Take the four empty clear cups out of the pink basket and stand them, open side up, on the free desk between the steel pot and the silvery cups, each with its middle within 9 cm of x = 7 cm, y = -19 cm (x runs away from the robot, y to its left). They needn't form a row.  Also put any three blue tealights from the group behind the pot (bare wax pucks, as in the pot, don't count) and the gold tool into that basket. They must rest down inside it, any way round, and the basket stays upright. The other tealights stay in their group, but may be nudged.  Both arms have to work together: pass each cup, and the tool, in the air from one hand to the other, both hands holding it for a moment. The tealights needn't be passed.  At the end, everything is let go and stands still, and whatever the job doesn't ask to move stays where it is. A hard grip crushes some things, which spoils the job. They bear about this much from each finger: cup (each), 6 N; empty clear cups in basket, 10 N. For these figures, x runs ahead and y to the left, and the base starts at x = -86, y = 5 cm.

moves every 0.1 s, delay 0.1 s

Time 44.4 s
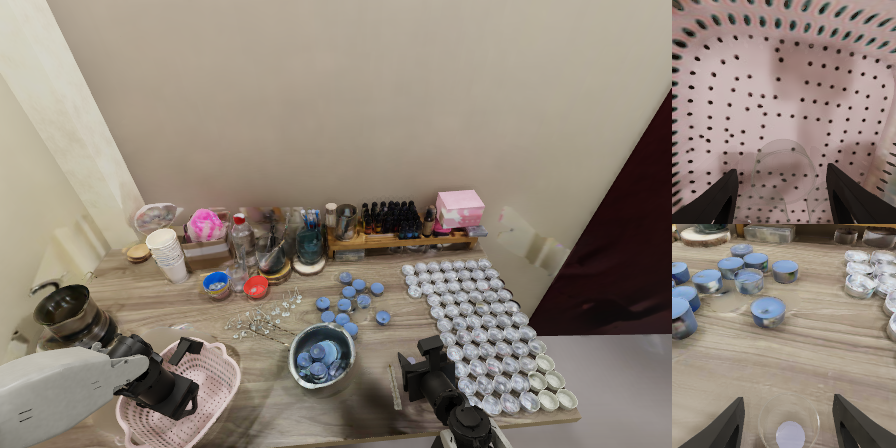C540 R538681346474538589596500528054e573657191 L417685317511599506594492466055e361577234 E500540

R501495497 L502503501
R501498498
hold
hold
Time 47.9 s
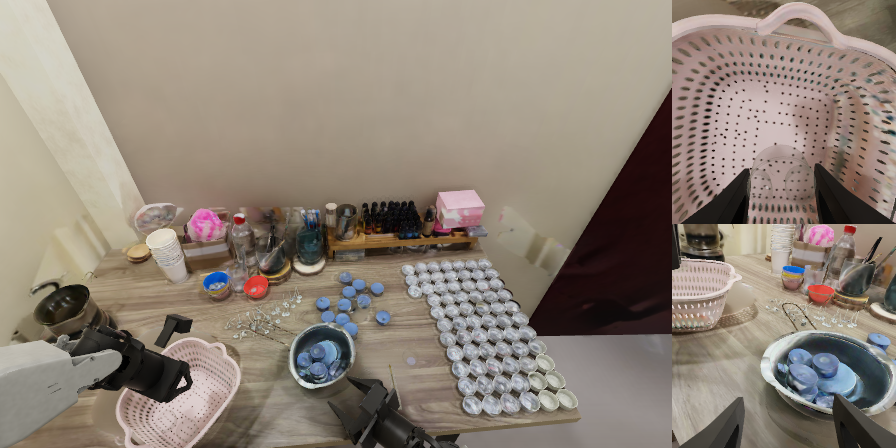C540 R493663315421515559558489581054e590654188 L422664320516596524594493466040e357570226 E500540

R473492496505489500500 L538489499498501499500
R470493497505489500500 L536494500498500501500
R469493497505489500500 L536497498
R469492501505489501500 L539496497498502500500
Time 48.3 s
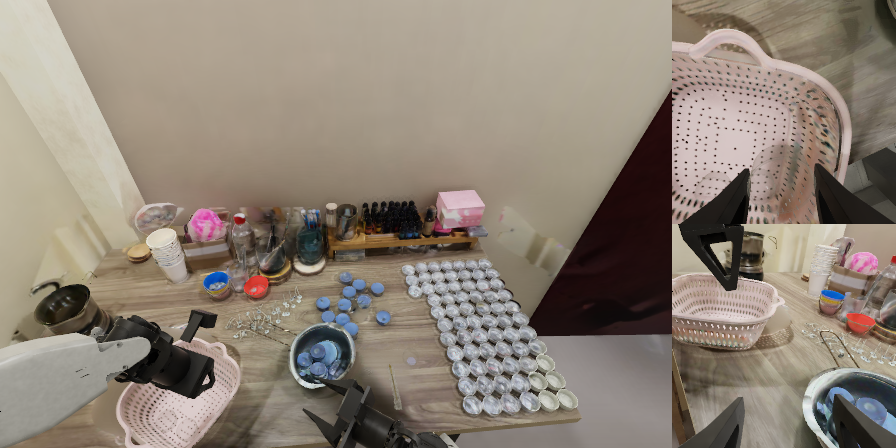C540 R483661313413512547545484588054e589655196 L437662319517596521593491466040e359573232 E500540

R466492503505488501500 L539496498
R467491504505489501500 L537496500499501500500
R470493508503494501500 L536496498498501500500
R474497511 L532496499
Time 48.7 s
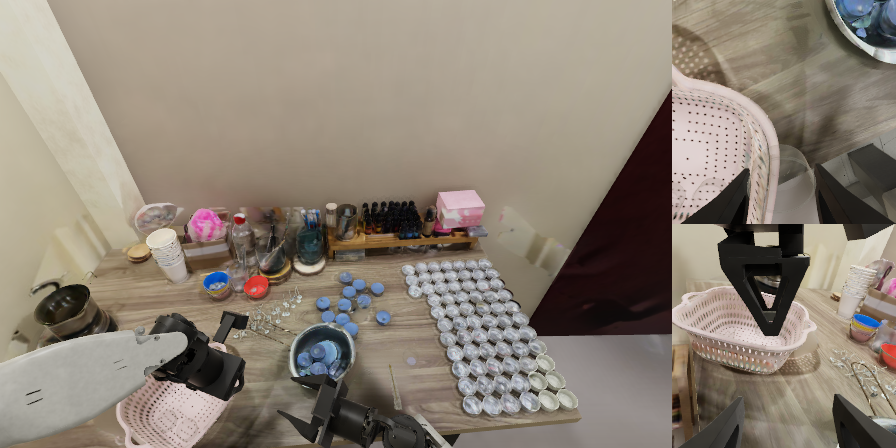C540 R471659314407509536533479592054e585657205 L450662318515597517593491466040e363577240 E500540

R476500509 L528496500499501500500
R479500506 L522497499
R485500506 L515497500e506498516
R488500506 L508497500e503494511
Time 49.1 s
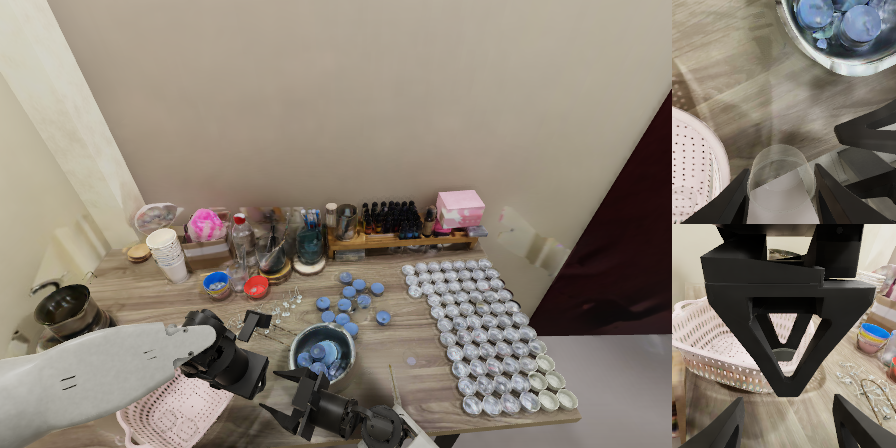C540 R463660316407509535533480592054e579658209 L459661317516597516593491465040e366580246 E500540

R489499505 L503495503
R489499504 L501493506
R490499503 L500497503
R491500504
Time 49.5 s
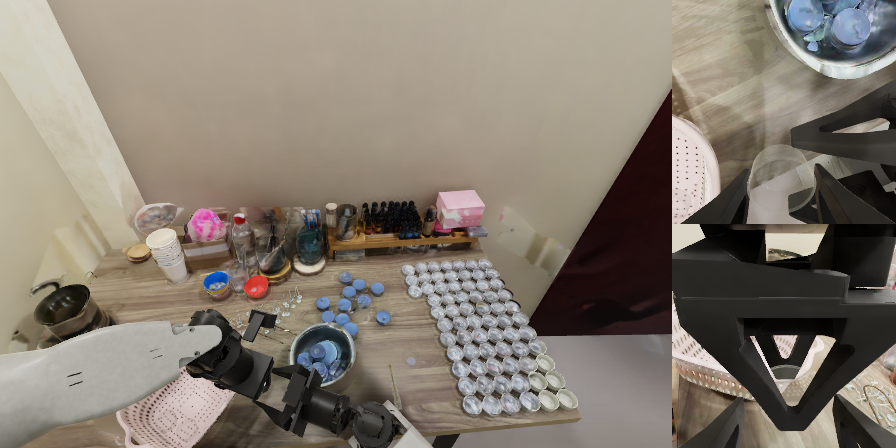C540 R460660317407509535533479592054e577658211 L460660317516597516593491464040e366578248 E500540

R491500504
R491499503
R493498502
R496499501
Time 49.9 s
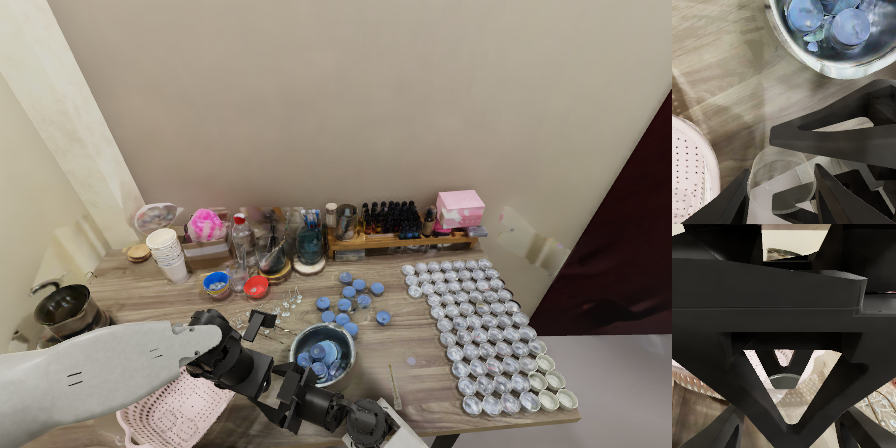C540 R458660318407509535533479592054e575658212 L460660317516597516593491464040e366578248 E500540

R498500501
R498500501
R498499500
R498499500
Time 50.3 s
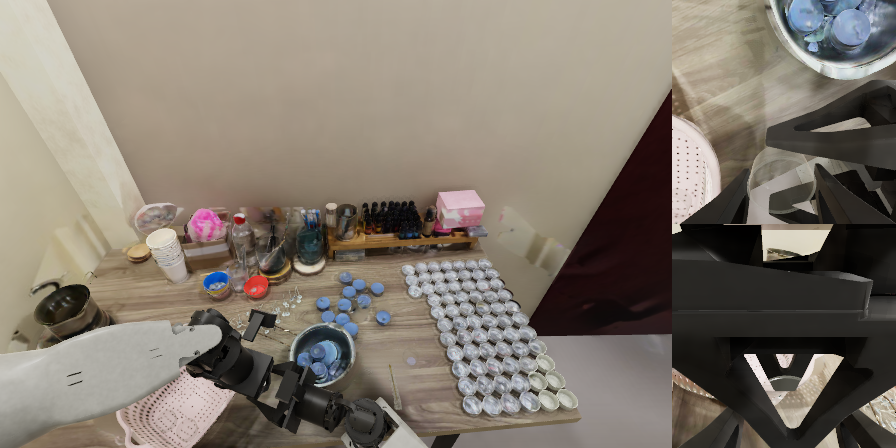C540 R458660318407509535533479592054e574658212 L460660317516597516593491465040e366578248 E500540

hold
hold
hold
hold
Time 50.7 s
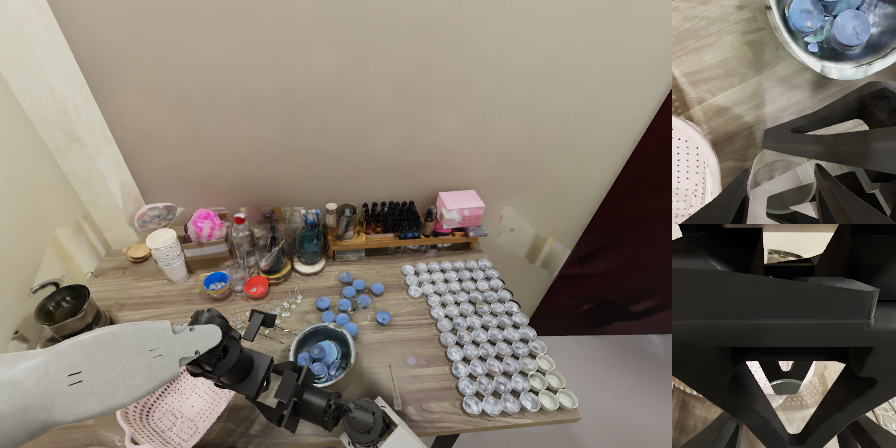C540 R457660318407509535533479592054e574658213 L460660317516597516593491465040e366578248 E500540

hold
R501498501
R502496502
R502497502
R502499501
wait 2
R501500500500500500483
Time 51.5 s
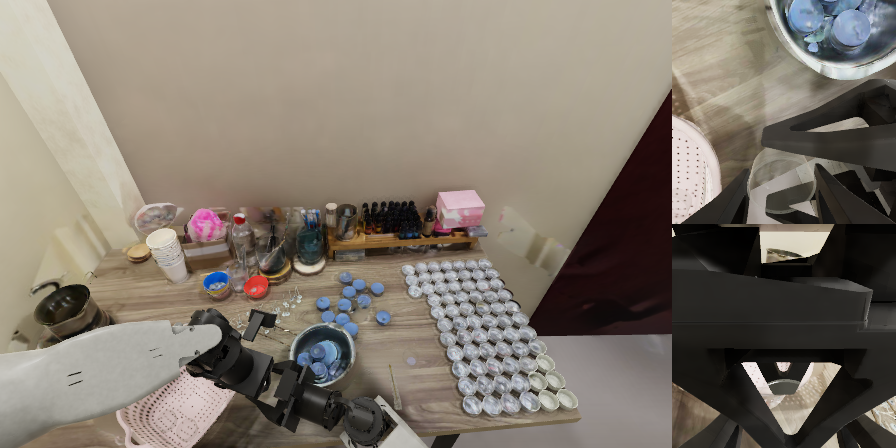C540 R458660319407509535533479592054e574658213 L460660317516597516593491465040e366578248 E500540

R501500500500500500483
R500500500500500500491
hold
hold
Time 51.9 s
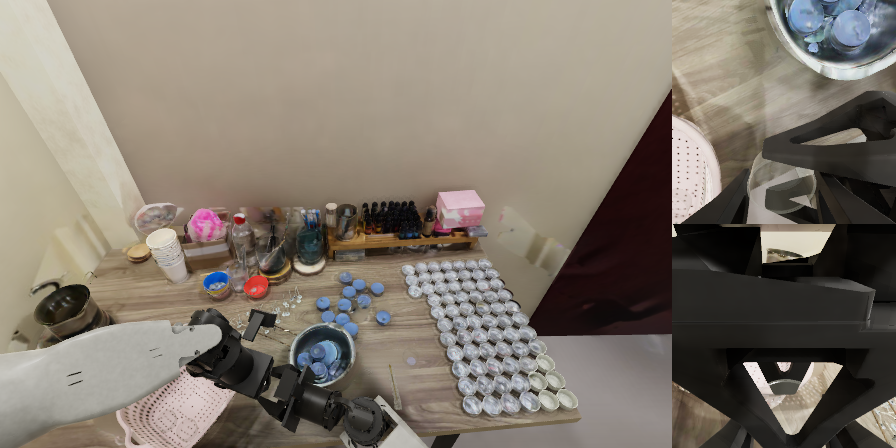C540 R457660319407509535533479592040e574658213 L460660317516597516593491465040e366578248 E500540

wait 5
L500500500499500501511
L500500500500500501511
L500500500500500500508
hold
hold
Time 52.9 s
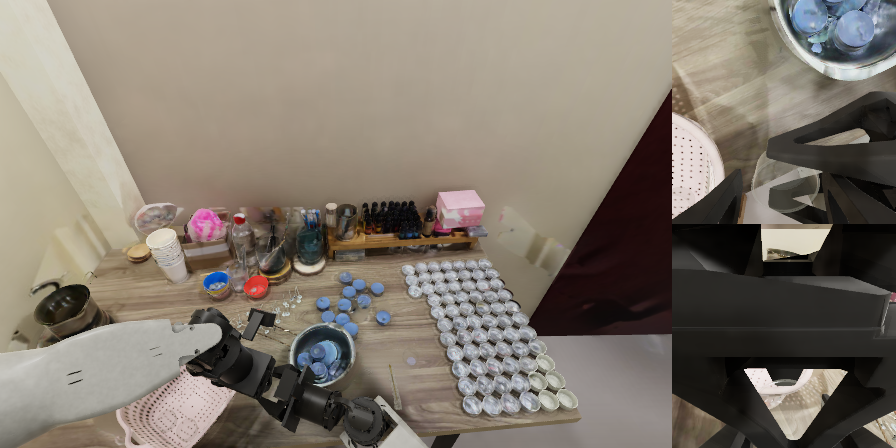C540 R457660319407509535533479592040e574658213 L459660318515598516593492465050e366578248 E500540

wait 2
R501503500 L499493498502500499500
R501506501 L498485498505500498500
R516505498498505500500 L497488498505502498500
R530503495496510499500 L495494501505504499500
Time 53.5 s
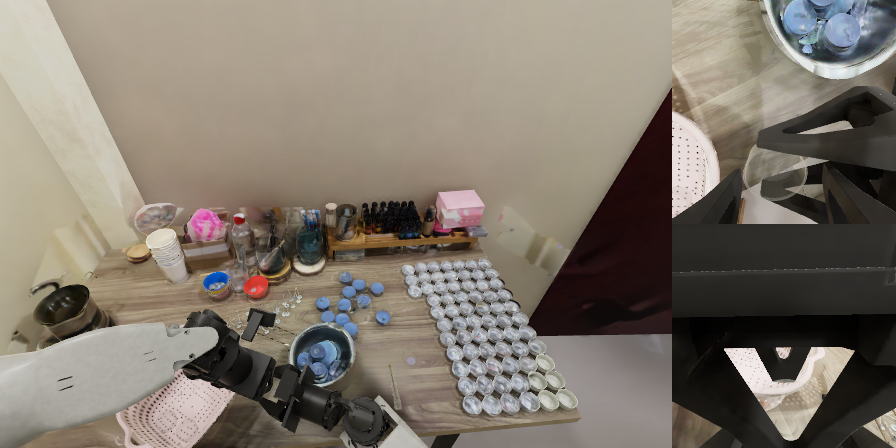C540 R459660319408509537535480592040e575658210 L460656317518596520592491463050e365577246 E500540

R536505491495511499500 L496499501504505499500
R535507487495510499500 L497500500503506499500
R535505489495511499500 L497500498503506498500
R534503490496510499500 L496500499503505499500
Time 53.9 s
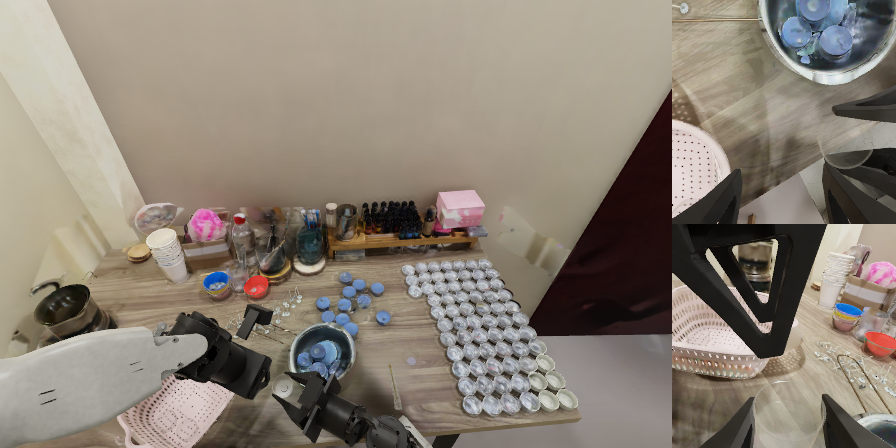C540 R473661317415513551549485586040e580657199 L459655318522594525589491455050e363576243 E500540

R534504492496510500500 L495500499504508498500
R536505494495511500500 L496500499505511497500
R533506495495511499500 L493501498504510498500
R532507495495510499500 L492501497503510499500
